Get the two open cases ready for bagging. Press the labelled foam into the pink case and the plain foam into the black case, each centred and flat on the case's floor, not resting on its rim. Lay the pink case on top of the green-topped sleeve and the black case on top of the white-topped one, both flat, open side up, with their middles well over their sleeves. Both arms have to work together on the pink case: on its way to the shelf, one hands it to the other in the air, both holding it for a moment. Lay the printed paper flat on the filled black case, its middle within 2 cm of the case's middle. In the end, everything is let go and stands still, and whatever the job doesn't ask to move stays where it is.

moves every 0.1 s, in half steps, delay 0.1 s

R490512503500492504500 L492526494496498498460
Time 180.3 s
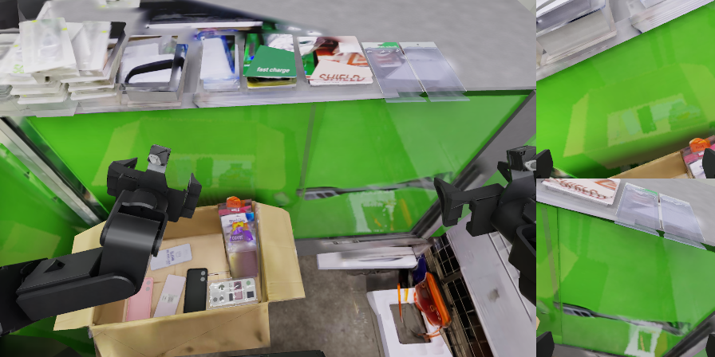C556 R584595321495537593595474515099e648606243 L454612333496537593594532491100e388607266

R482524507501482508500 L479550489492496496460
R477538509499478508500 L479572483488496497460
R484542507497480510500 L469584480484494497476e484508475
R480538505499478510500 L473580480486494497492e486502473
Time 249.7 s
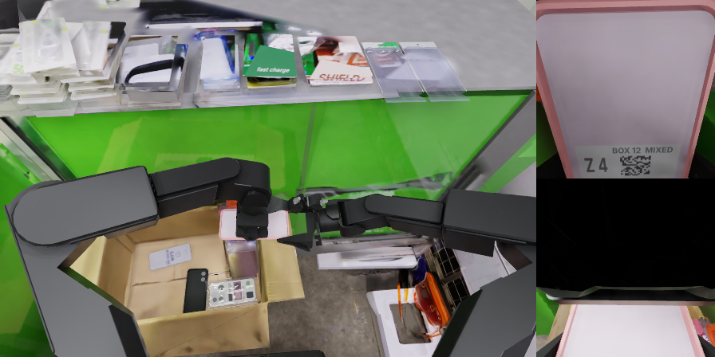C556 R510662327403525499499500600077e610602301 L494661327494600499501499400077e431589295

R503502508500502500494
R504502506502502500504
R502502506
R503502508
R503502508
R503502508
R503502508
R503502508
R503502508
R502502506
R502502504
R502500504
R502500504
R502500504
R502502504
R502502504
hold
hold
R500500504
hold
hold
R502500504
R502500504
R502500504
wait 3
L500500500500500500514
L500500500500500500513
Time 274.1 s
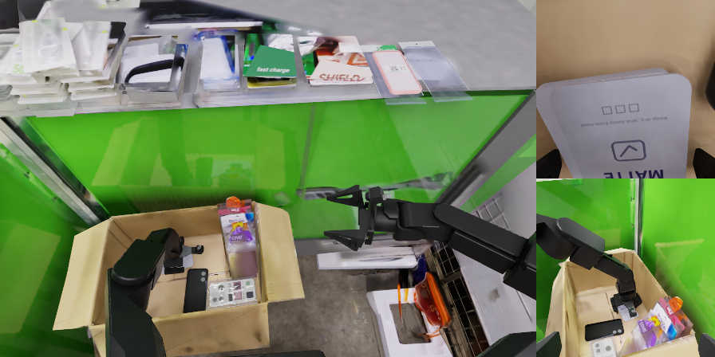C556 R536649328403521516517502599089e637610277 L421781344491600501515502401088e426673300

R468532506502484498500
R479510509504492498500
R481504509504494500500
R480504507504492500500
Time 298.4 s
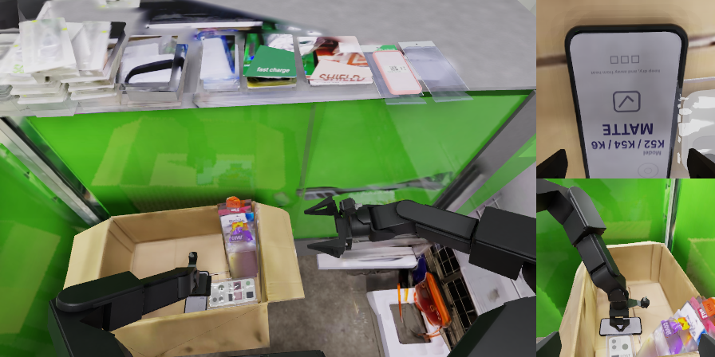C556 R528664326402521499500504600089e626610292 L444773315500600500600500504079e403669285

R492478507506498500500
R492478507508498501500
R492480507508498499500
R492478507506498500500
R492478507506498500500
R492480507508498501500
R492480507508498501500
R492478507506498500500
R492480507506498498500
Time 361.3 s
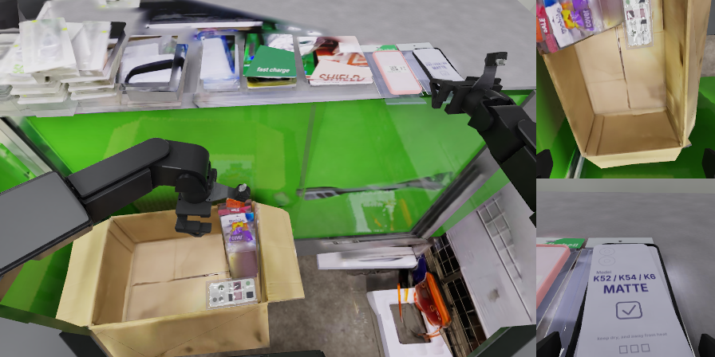C556 R613610402489521597599500511089e628594278 L467649326494600499501499400100e416580278

hold
R503486486
R504468474
R505450450
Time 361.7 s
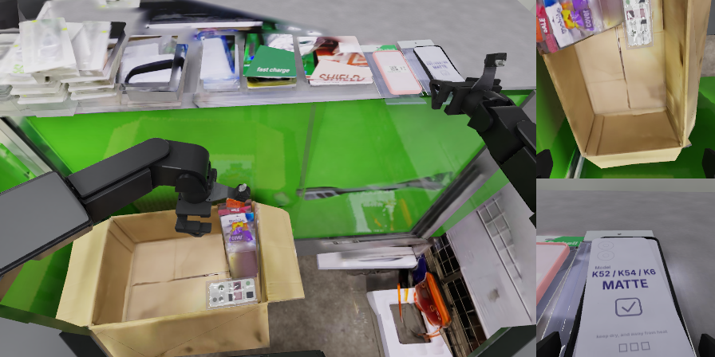C556 R614611400489523597599500511089e630594276 L467649326494600499501499400100e416580278

R506436432
R503440424
R501456424
R498470430
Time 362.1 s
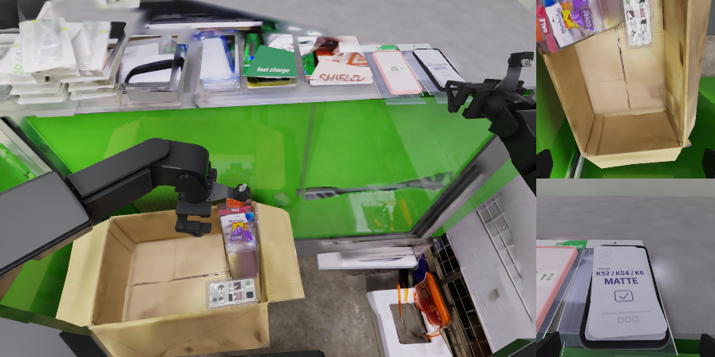C556 R616603389490522597599500510089e635593267 L467649326494600499501499400100e416580278

R498472438
R499470448
R499474456
R500476464
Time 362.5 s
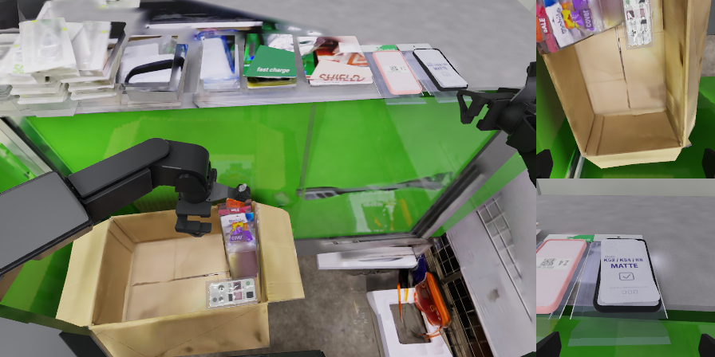C556 R617600378489523597599500511089e640595257 L467649326494600499501499400100e416580278

R500480470
R499482480
R499482484
R503482482
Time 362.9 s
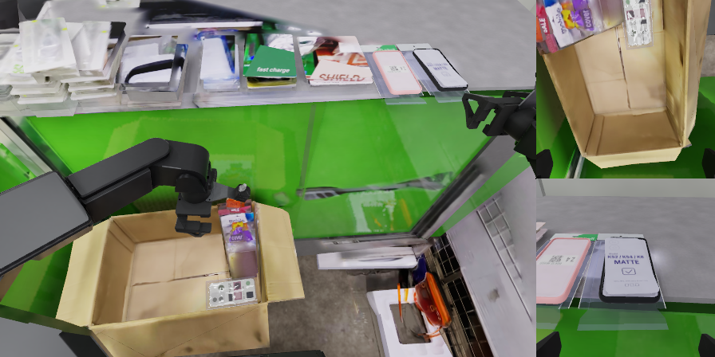C556 R617599374489523597599500512089e642597253 L467649326494600499501499400100e416580278

R503480480
R503480480
R501482480
R501482482
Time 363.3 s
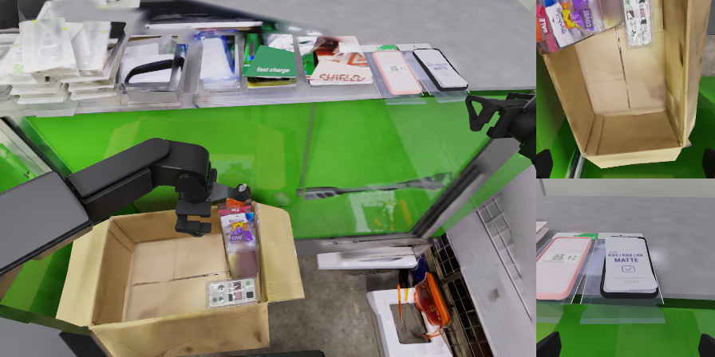C556 R617598371489523597599500511089e643598251 L467649326494600499501499400100e416580278

R503484488
R500486494
R502488494
R502488494
R502486494
R502486494
R500486496
R500486496
R500486494
R500486494
R500486496
R502486496
R502486496
R502486496
R502486496
R502486496
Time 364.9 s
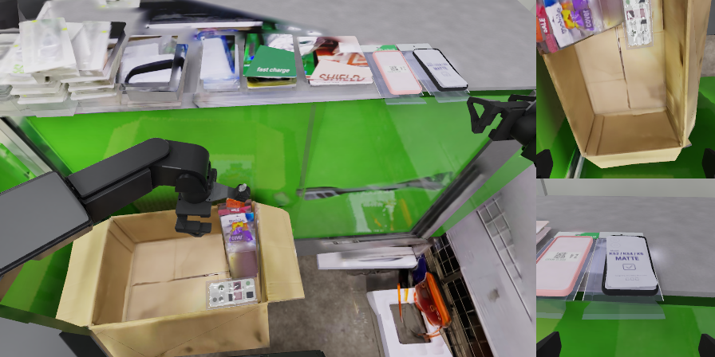C556 R617597370489523597599500511089e643598250 L467649326494600499501499400100e416580278

R502486496
R502492498
hold
hold
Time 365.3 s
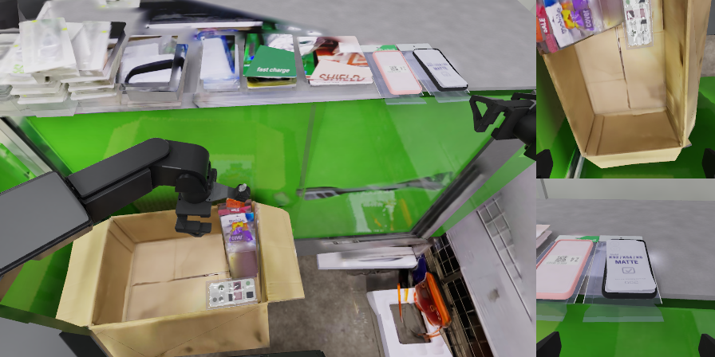C556 R617596370489522597599500511089e644598250 L467649326494600499501499400100e416580278

hold
hold
hold
hold
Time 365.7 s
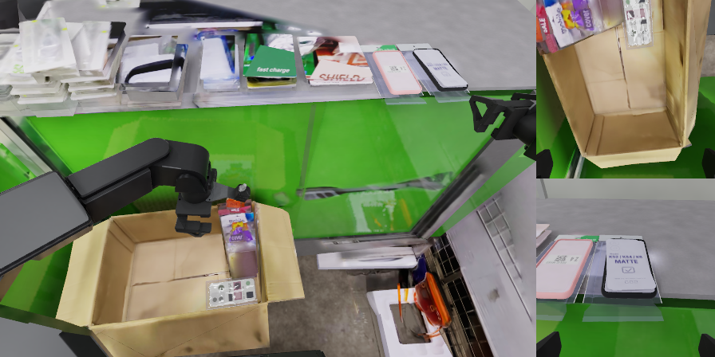C556 R617596370489522597599500511089e644598250 L467649326494600499501499400100e416580278

hold
hold
hold
hold
